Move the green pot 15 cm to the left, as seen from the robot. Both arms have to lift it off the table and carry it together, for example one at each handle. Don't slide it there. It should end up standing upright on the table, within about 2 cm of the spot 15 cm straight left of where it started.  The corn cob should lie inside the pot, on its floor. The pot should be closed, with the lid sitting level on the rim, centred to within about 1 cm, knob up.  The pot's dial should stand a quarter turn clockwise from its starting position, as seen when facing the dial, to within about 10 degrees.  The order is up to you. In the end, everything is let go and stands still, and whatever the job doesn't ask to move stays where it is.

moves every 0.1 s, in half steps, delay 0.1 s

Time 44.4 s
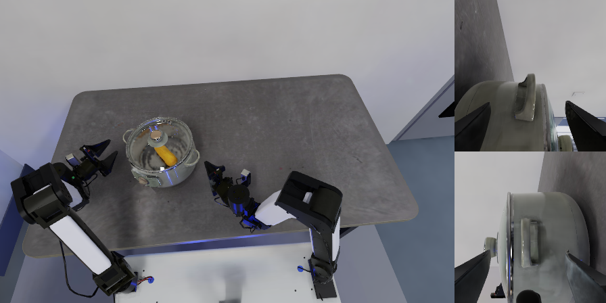C558 R480685350442511581507599491066 L394687375555501583499400502065

L506514496492502493500
L506514496492502493500
L504516496492502493500
L504516496492502495500
L506516494492502495500
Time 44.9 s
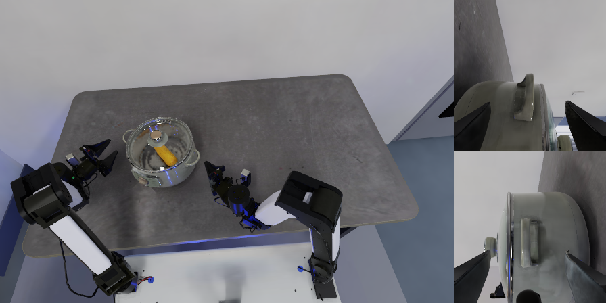C558 R480685350442511581507599491066 L394687375555501583499400501065

L506516496492502495500
L506514496492502495500
L504514496492502495500
L504514496494502496500
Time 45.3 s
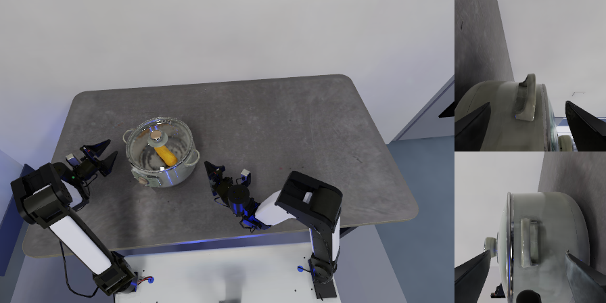C558 R480685350442511581507599491066 L394687375555501583499400502065

done
